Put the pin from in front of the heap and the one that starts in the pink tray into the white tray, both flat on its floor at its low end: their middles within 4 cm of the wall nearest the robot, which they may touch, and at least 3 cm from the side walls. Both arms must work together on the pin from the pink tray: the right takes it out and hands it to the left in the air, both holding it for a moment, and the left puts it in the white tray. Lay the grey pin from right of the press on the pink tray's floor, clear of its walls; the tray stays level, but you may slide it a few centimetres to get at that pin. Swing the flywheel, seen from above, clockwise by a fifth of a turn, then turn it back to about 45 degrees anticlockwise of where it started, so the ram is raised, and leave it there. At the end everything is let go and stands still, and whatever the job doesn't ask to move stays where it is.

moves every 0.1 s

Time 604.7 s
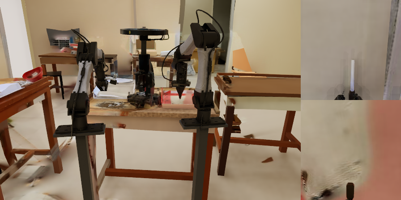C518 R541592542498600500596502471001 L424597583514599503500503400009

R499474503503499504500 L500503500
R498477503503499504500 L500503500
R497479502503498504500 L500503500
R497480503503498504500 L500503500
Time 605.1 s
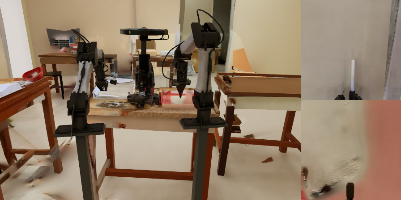C518 R541591542498600500596502471001 L424597583514599503500503400009

R497481503503499504500 L500503500
R497481504503499504500 L500503500
R497481504503499504500 L500503500
R497481504503499504500 L500502500
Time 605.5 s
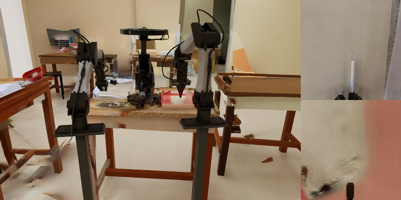C518 R541590542498600500596502471001 L424598583514599502501502400009

R496481504503499504500
R496481504503499504500
R497481504503499504500
R497482503503499504500
R497482503503499504500
R497482503503499504500
R497482503503499504500
R497482503503499504500
R497482503503499504500
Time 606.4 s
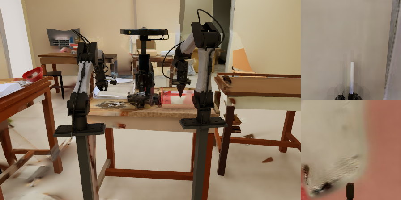C518 R541590542498600500596502471001 L424598583514599502501502400009

R497484503503499504500
R497490501502499503500
R498497499
hold
